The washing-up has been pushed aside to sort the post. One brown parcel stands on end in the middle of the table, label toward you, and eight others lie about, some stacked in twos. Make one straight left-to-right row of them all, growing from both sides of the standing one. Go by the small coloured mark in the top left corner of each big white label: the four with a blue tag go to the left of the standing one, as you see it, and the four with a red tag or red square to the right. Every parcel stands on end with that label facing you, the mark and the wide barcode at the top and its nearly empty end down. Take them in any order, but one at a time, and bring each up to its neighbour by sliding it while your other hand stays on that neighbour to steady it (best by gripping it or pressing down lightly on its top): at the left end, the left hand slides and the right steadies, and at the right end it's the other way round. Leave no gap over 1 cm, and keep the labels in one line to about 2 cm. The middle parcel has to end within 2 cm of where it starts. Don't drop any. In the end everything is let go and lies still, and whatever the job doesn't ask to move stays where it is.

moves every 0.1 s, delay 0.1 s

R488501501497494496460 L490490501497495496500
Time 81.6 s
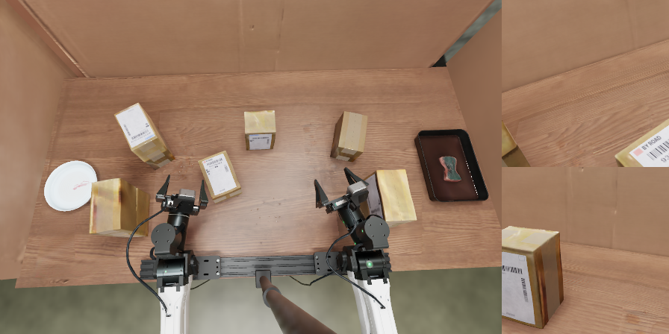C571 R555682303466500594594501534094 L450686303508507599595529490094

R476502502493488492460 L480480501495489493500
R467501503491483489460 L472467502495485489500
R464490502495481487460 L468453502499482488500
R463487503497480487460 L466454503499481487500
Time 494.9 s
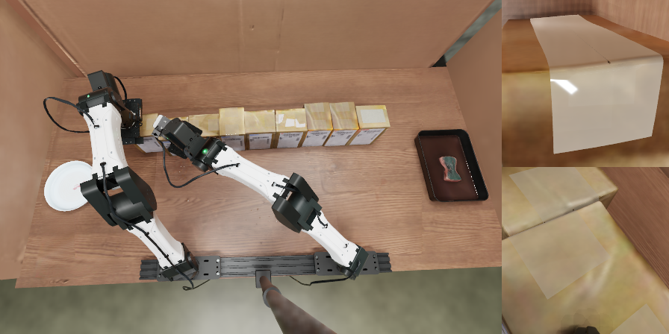C571 R437694345446558561555469578000 L407695351495596526495473596093

R501510499
R501511499
R501511500
R501511500
R501510499 L501499503
R501510499 L501499506502501500500
R501510500 L501499509503501501500
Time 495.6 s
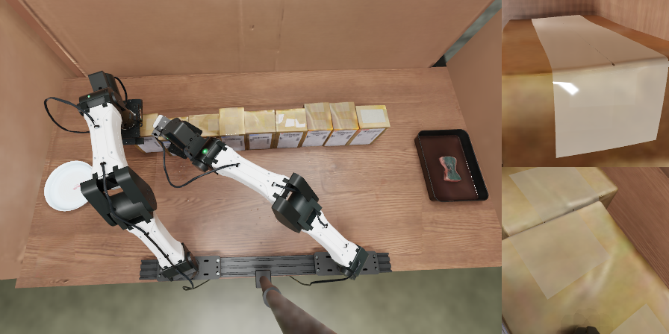C571 R437694345446558561555469578000 L407696351496596526495474596093

R501510500 L502496511504501501500
R501510500 L504497509503502501500
R501510499 L505498507
R501510499 L504499504
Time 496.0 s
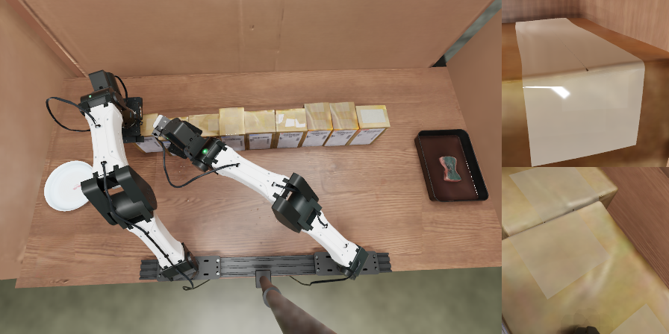C571 R437694345446558561555469578000 L407695353494595529496470595093

R501511499 L504502502
R501511499 L504505502
R501511499 L504507501
R501511499 L504506501
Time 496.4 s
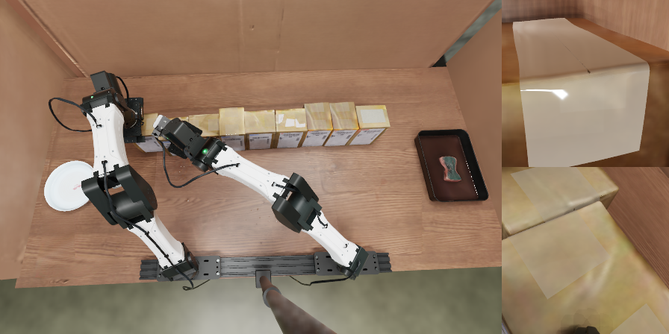C571 R437694345446558561555469578000 L406697354494595530496470595093

R501510499 L504506501
R501510500 L504506501
R501510500 L504503501
R501510500 L503501501496500499500
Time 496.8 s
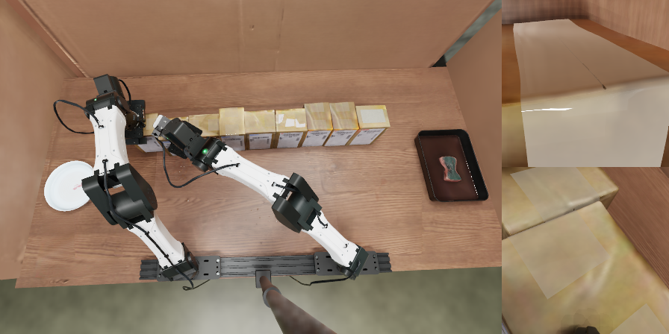C571 R437694345446558561555469578000 L407700354494595529496471595093

R501510499 L501500502492500498500
R501510499 L499501504492499499500
R501511499 L498502505494499500500
R501511499 L498501504494499500500
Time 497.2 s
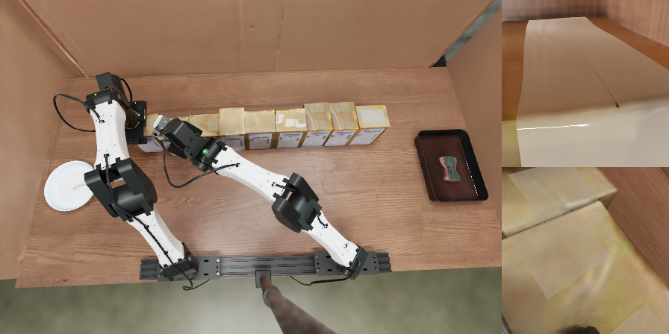C571 R437694345446558561555469578000 L407703353497598519495481598093

R501511499 L499499504495499500500
R501511499 L499501504496499500500
R501511500 L499501504495498500500
R501511500 L499501503495498500500
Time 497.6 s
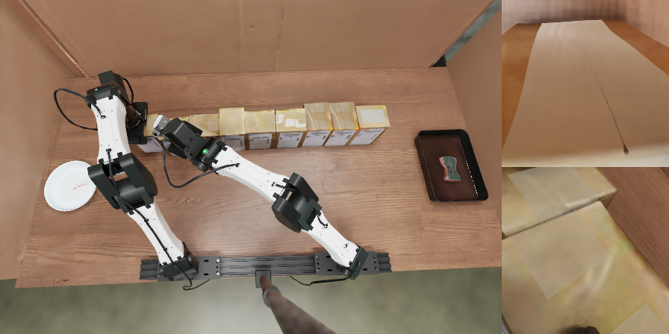C571 R437694345446558561555469578000 L406705352499599510495490599094

R501511499 L499501504496498500500
R501510499 L499501504496498500500
R501511499 L499500505496498500500
R501511499 L499500505496498500500
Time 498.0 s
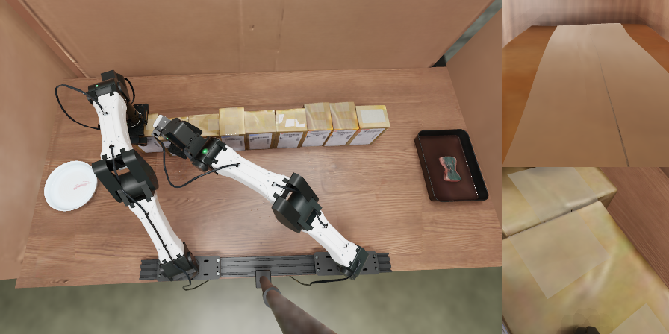C571 R437694345446558561555469578000 L406708352500600502494498600094

R501511499 L500501505496498500500
R501511499 L500501506
R501511499 L500502506
R501511500 L501499505
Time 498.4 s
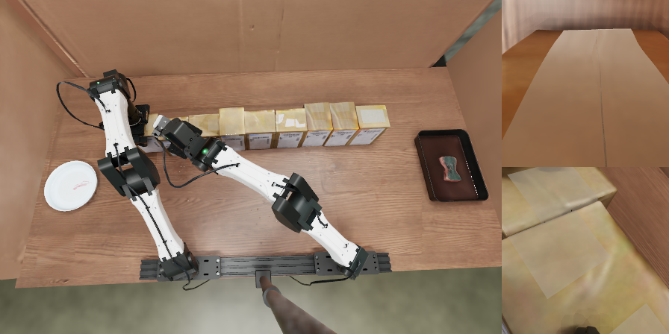C571 R437694345446558561555469578000 L406711352501600496494504600094

R501511500 L501497504
R501510500 L501497503
R501510499 L502497503
R501510499 L502497503
R501510499 L502497503
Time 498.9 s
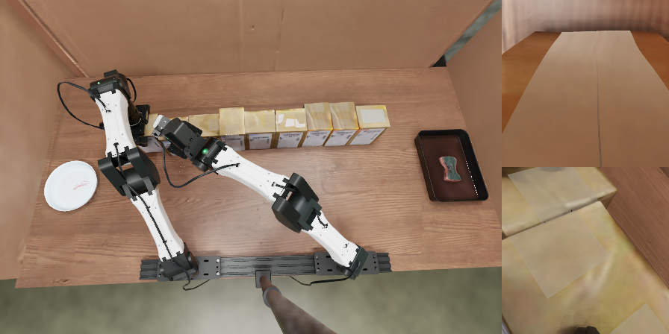C571 R437694345446558561555469578000 L405711352501600497493503600094

R501511499 L501497502
R501511500 L500497502
R501511500 L500497502
R501510499 L500497502
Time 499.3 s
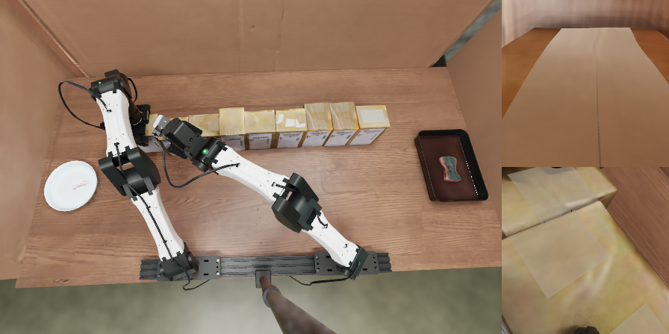C571 R437694345446558561555469578000 L406711353500600497492503600094

R501510499 L500497501
R501510499
R501511499
R501511499
R501511500
R501511499
R501510499
R501510500
R501510500
R501510500 L500499500500500501474
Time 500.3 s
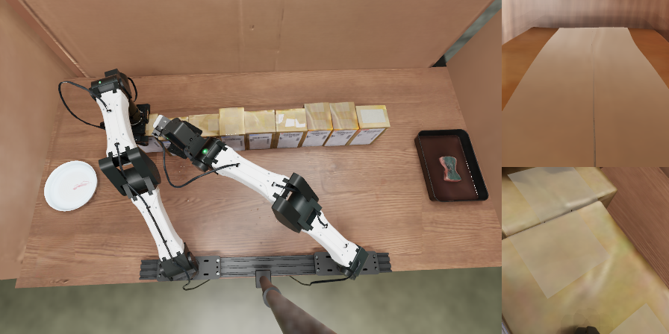C571 R437694345446558561555469578000 L406711353500600497492503600094

R501510499 L500499500500500501474
R501510499 L500499500500500500486
R501510499 L500499500500500500490
R501511499 L499499500501500500490
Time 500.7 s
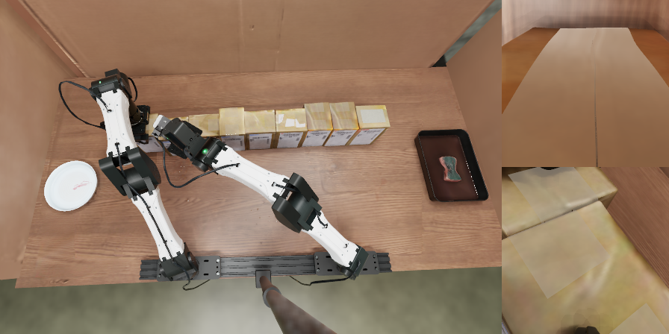C571 R437694345446558561555469578000 L406711353500600497492503600079

R501510499 L499499501501500500490
R501511500 L500495498
R501510499 L500491495502500501490
R501510499 L500488492
R501510499 L500484490503500501490
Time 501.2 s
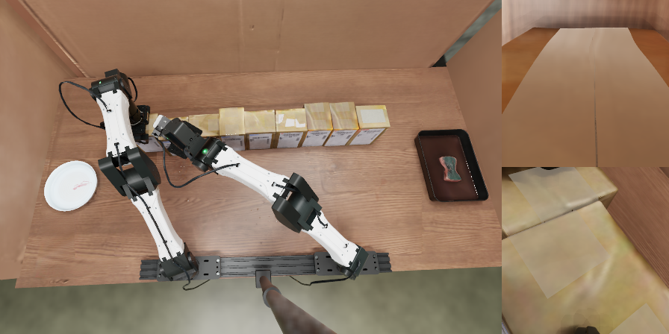C571 R437694345446558561555469578000 L406710353499600499492501600079

R501510500 L500485488
R501510500 L500487487
R501510500 L502491490
R501510499 L503496492499501498490
